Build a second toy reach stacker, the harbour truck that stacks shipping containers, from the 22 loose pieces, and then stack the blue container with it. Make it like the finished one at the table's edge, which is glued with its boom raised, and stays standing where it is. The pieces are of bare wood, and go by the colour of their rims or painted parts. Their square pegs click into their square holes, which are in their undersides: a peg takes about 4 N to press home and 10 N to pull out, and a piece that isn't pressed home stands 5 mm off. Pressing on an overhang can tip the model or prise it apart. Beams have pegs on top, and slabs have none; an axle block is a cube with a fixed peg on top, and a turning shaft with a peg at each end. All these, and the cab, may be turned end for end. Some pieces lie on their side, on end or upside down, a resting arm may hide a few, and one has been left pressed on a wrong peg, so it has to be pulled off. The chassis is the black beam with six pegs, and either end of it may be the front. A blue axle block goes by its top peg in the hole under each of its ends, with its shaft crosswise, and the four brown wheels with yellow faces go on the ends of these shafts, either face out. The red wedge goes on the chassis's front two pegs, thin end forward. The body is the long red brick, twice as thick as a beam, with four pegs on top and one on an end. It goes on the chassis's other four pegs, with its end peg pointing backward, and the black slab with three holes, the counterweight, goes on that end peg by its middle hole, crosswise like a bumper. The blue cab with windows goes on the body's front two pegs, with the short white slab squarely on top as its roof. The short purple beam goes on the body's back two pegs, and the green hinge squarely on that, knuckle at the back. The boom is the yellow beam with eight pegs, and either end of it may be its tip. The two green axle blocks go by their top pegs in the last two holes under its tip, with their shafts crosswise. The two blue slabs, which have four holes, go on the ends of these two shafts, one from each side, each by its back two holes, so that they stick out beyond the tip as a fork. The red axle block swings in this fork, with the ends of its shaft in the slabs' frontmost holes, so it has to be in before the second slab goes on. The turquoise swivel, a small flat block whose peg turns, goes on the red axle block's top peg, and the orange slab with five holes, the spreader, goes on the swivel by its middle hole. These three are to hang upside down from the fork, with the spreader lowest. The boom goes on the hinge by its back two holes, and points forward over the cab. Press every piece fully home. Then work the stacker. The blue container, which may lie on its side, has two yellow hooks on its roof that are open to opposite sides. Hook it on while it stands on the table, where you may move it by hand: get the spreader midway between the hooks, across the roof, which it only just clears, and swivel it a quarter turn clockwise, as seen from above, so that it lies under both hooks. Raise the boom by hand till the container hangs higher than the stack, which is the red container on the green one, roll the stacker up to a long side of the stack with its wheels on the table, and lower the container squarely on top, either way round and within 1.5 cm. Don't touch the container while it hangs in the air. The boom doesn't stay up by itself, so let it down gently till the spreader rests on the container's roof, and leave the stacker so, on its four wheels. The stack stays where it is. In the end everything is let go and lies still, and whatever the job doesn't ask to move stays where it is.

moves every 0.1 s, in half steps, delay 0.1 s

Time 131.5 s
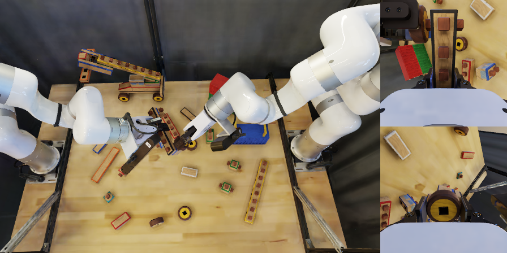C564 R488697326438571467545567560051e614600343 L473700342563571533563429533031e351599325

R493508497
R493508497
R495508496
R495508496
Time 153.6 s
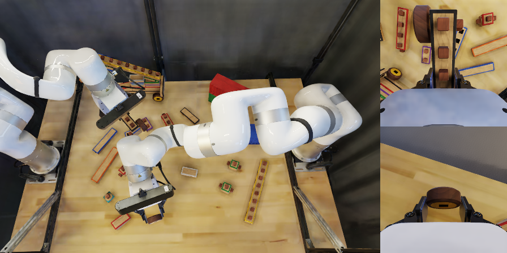C564 R466727270518575437593507535051e555642317 L434700357508600500569494572031e329602341

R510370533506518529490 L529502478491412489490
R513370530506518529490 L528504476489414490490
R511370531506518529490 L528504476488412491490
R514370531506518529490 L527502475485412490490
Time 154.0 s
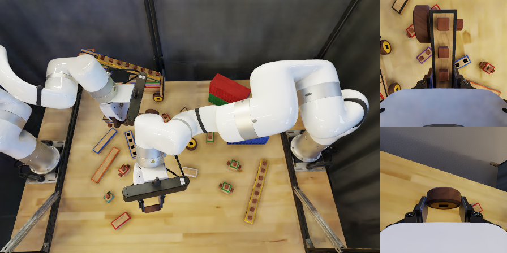C564 R467704275495580440594524525051e572620317 L440700353516599501513497599031e331601337

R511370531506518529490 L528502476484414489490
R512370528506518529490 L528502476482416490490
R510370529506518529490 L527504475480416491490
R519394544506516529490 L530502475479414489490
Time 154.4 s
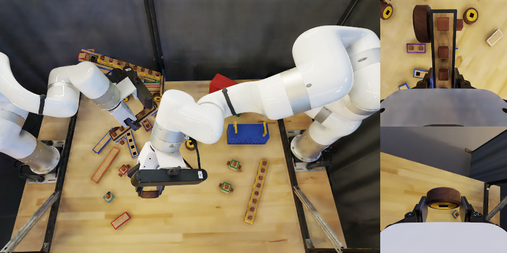C564 R468675283466580450588546513051e594605329 L447701348524597501438515577031e334600332

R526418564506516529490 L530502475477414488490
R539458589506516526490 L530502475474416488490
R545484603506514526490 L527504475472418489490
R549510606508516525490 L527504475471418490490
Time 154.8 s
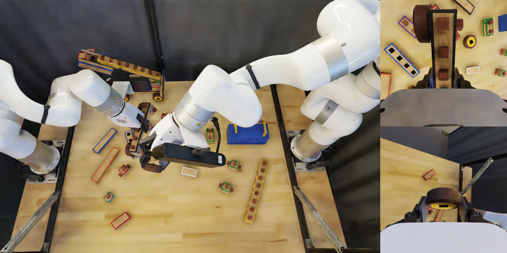C564 R473660300442572462576564507051e610600346 L454700343533594502407532514031e336599329

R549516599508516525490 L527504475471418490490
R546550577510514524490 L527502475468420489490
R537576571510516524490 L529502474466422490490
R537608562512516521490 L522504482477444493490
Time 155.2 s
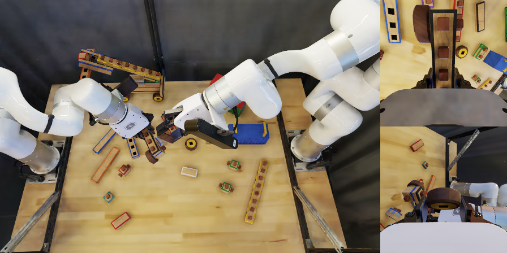C564 R480665321423559476560580502051e621601354 L460701338540592502424535445031e340599326

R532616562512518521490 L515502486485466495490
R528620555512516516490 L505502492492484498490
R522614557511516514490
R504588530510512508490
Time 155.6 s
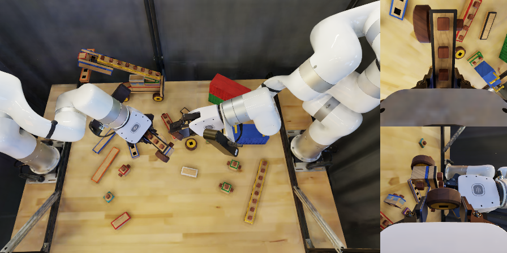C564 R485683332410543490543590501051e609601346 L463701335542591502439530426031e342599325

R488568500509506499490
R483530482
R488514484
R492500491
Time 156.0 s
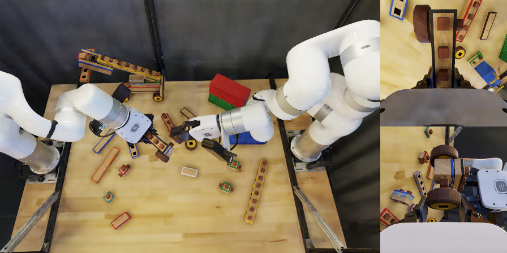C564 R483695333409542495542591503051e593604332 L463701335542591502439530426031e342599325

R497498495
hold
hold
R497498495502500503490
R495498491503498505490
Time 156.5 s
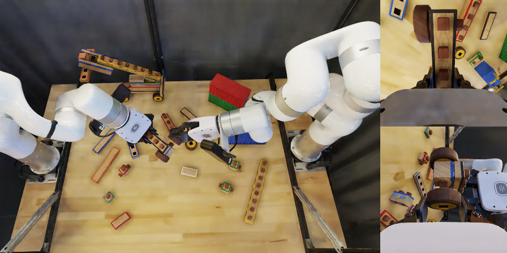C564 R483695333409542495542591503051e592605331 L463701336543590502439530426031e342599325

R496502489
R495502496
R495502491
R494504490
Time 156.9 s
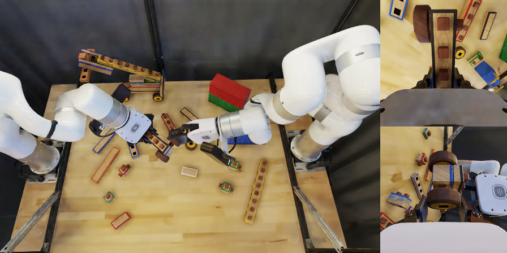C564 R482695331409540495540592505051e590606329 L463701336542591502439530426031e342599325

R497502490
R498500492 L503496501
R498498492 L503496501
R498498492 L504496502
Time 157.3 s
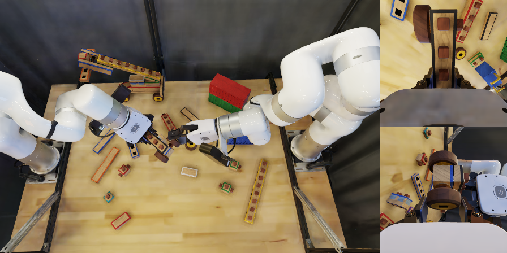C564 R481695331409540496540591505051e590606328 L462702335542591502439530427031e342599325

R499498494 L504496502
R499498494 L504496502
R499498494 L504496502
R499498494 L504496502
R503494501 L504496502
R507492508 L504496502
R503492505 L501496502
R501494502
R498496497
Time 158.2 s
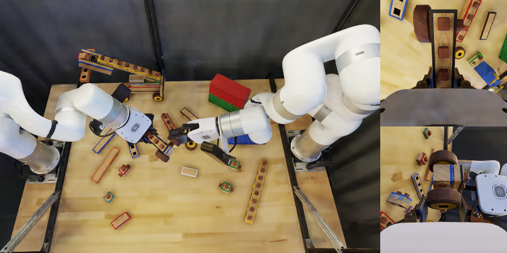C564 R482695332409540495540591505051e591605330 L463701336543590502439530426031e342599325

R497500495
R495502491
R494504490
R497502490
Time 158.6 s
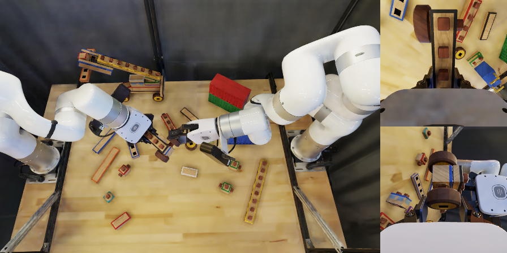C564 R481695331409540496540591505051e590606329 L463701336542591502439530426031e342599325

R498498492
R498498492 L504496502
R498498492 L504496502
R498498492 L503496501
R499498494 L504496502
R499496494 L504496502
R499498494 L504496502
R499498494 L504496502
R499498494 L504496502
R499498494 L504496502
R503496501 L504496502
R507492508 L504496502
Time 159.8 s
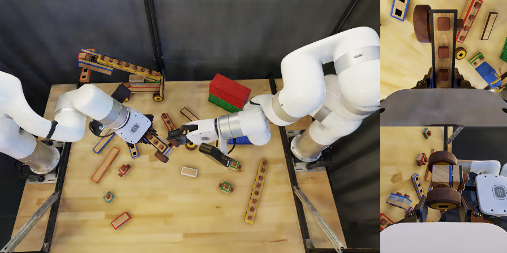C564 R481695331409540496540591505051e590606329 L462702335542591502439530427031e342599325

R506496506 L502496503
R502502503 L500500500
R499504498
R497502495
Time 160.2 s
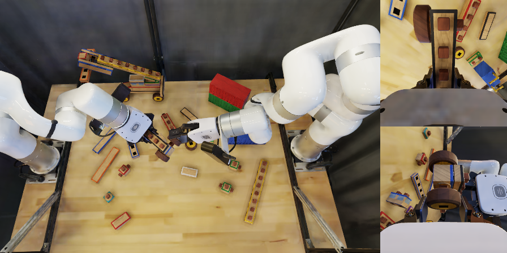C564 R482695332409540495540592505051e590605330 L463701336543590502440530426031e342599325

R495502491
R494504490
R495502491
R500500496
